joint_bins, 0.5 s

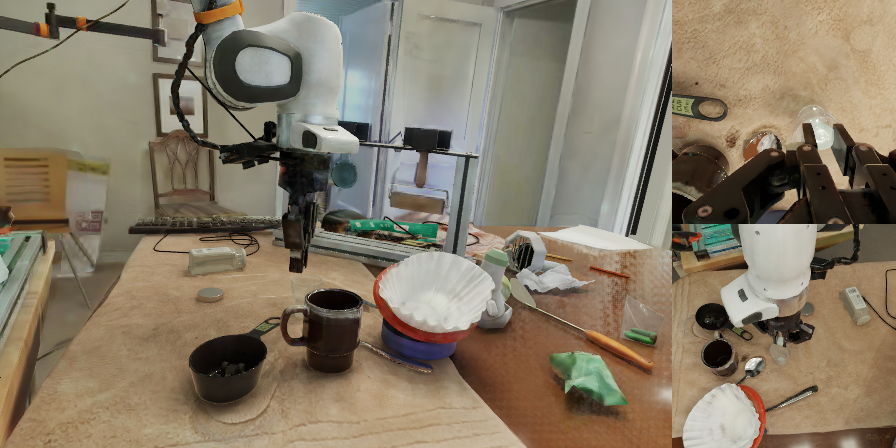R joints -10 14 0 -145 -4 158 29, 451 -75 87, -2 -1 -100, 59 81 -2, 20. Camera 209 -652 295, 45 86 -22, 89 -45 7

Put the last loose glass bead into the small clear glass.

130 127 126 128 130 128 126 0
